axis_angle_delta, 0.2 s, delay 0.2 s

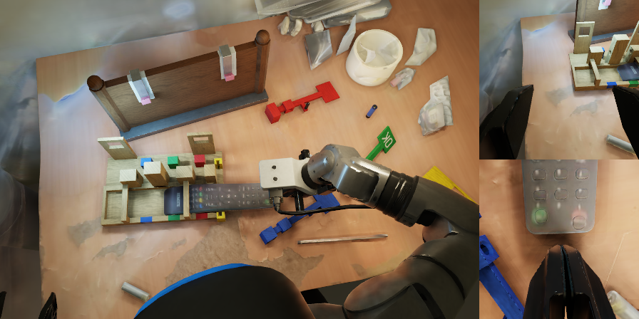R 219 -160 14, 12 41 -90, 94 -34 -3, 0. L 192 251 174, 85 -40 -34, -42 -91 1, 63. Camera 90 -14 687, 32 -14 -94, -40 -92 0

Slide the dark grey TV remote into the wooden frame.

right position: 0.0 0.0 -0.2; rotation: -0.91 -0.10 0.40 0.1
left position: 0.0 0.0 0.0; rotation: -0.31 -0.90 0.32 0.1; gripper: 6.3
